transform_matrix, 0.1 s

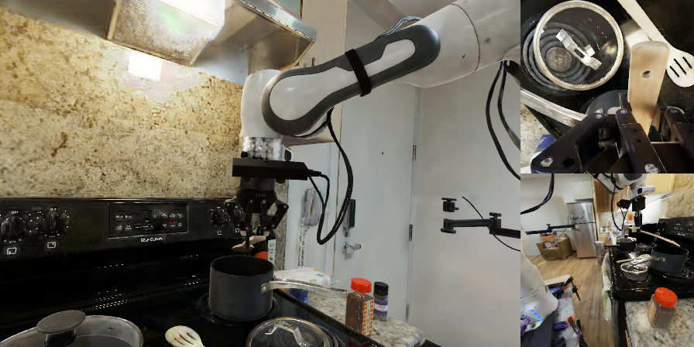R 609 15 286, 5 -9 -99, 81 58 -1, 24. Camera 350 513 417, 45 -89 3, -89 -45 6
matrix: -0.578 0.815 0.050 0.609 0.810 0.580 -0.091 0.015 -0.103 -0.012 -0.995 0.286; gripper: 0.024

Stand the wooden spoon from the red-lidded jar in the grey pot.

matrix: -0.578 0.815 0.039 0.611 0.811 0.579 -0.076 0.012 -0.084 -0.013 -0.996 0.281; gripper: 0.000
